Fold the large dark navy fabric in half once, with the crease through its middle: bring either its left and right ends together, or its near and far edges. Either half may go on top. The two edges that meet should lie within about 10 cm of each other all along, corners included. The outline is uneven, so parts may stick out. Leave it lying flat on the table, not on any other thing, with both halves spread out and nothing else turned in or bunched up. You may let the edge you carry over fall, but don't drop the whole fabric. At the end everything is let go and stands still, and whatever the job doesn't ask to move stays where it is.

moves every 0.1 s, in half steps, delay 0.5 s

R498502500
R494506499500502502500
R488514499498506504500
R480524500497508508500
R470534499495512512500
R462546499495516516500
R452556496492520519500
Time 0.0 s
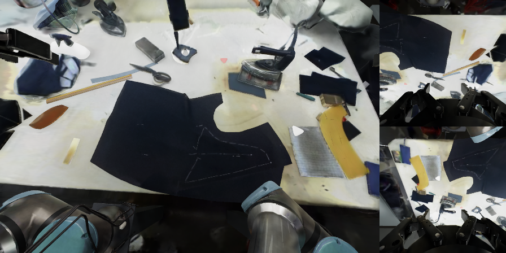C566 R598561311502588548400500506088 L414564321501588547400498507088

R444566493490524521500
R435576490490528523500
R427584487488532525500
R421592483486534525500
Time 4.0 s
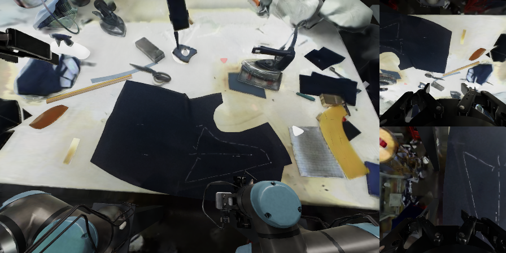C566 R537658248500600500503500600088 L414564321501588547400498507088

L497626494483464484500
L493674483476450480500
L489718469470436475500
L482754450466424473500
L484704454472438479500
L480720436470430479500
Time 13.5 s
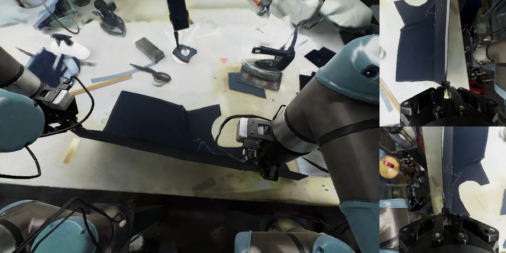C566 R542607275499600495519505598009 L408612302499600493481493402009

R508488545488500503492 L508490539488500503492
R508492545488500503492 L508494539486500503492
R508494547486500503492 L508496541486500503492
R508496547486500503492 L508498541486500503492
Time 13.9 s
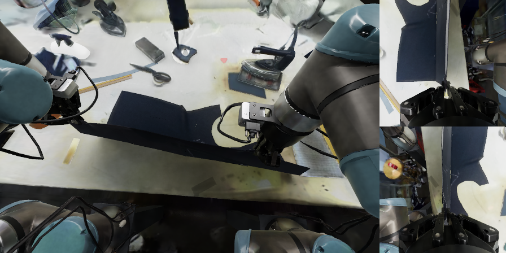C566 R543606280498599490519510598009 L409611307497599488481488403009

R510498547486500503492 L508498543486500503492
R510498547486500505492 L508498543486500503492
R510498549486500505492 L508498543486500503492
R508498545486500503492 L508498539486500501492
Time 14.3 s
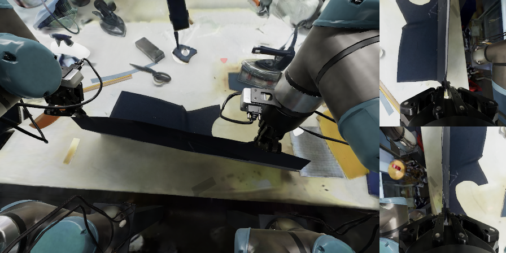C566 R544605285497599484519516597009 L410610312496598483481482403009

R508500545486500503492 L508500539486500501492
R508502545484500503492 L508504539484500503492
R508504545484500503492 L508506541484500503492
R508506547484500505492 L508506541484500503492
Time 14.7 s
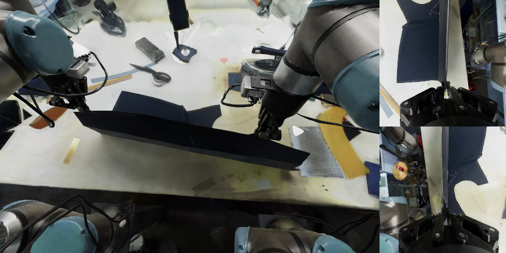C566 R546605291496597478519522596009 L411610317495597477481476405009

R508508547484500505492 L508508541484500503492
R510508547484500505492 L508508541484500503492
R510508547484500505492 L508508541484500503492
R508506541486500503492 L507506535486500503492
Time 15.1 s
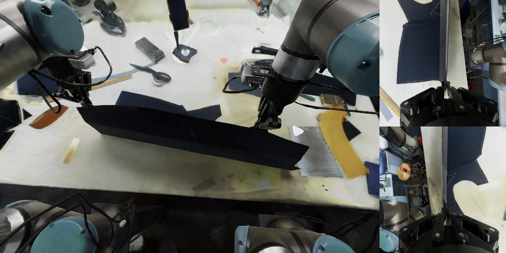C566 R547606296495596472518529594009 L411611322494595471481470406009

R506508539486500503492 L507508535484500503492
R506510539484500503492 L507510535484500503492
R506514541484500505492 L507512537484500503492
R508516543482500504492 L507514537482500502492
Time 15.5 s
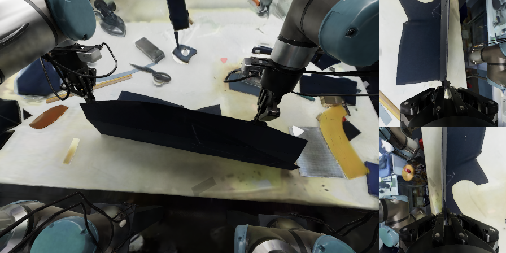C566 R548607302493593465518536592009 L412612327493593464482463409009

R508516543482500504492 L507516537482500502492
R508516543482500504492 L507516537482500504492
R508516543482500504492 L507516537482500504492
R508518541482500504492 L507518537482500504492
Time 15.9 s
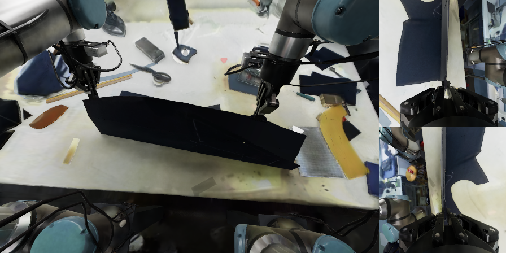C566 R548608307492591459517542589009 L413613331492590458482457411009

R508522541482500504492 L507520537482500504492
R508524541482500502492 L507522535482500502492
R508524539482500502492 L507524535482500502492
R506526539482500502492 L507524535482500502492
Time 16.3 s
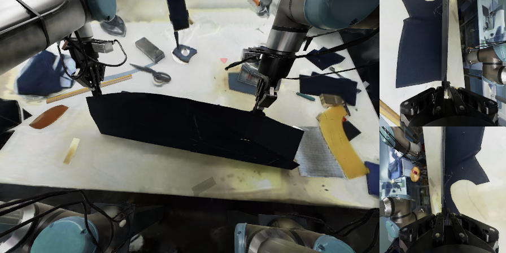C566 R549611312491587452517549586009 L414615335490587451483450415009

R506524539484500505492 L507524533484500503492
R507524537484500505492 L507522533484500503492
R507520531486500503492 L506518527486500503492
R505520529488500503492 L504518524488500503492
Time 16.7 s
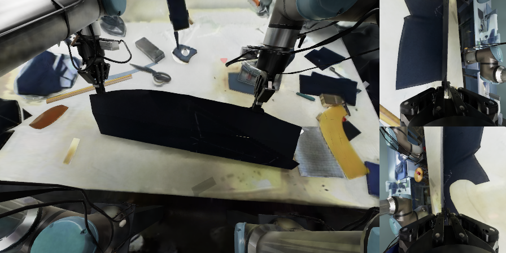C566 R550613316489583445516556582009 L415618340489583445484444419009

R506518525488500503492 L504518520488500503492
R504518522490500503492 L504518518488500503492
R504518520490500503492 L502516518490500503492
R504516518490500501492 L503516516490500503492
